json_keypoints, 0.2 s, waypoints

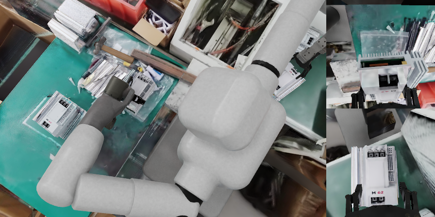R -136 -484 164, 19 53 -83, 94 -34 -1, 71. L 337 8 290, 3 -22 -97, 100 4 2, 67. Camera 71 205 1414, 13 -19 -97, -84 -55 0
{"right": {"points": [-158.6, -547.5, 263.2, -179.2, -468.6, 164.1, -93.3, -499.9, 163.4]}, "left": {"points": [333.5, 35.1, 406.6, 380.3, 9.9, 290.5, 293.4, 6.3, 288.8]}}

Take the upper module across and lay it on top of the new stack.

{"right": {"points": [-159.0, -547.2, 263.3, -179.8, -468.4, 163.9, -92.9, -499.9, 163.7]}, "left": {"points": [324.3, 24.0, 409.1, 350.2, -3.5, 292.8, 303.9, -5.3, 292.2]}}
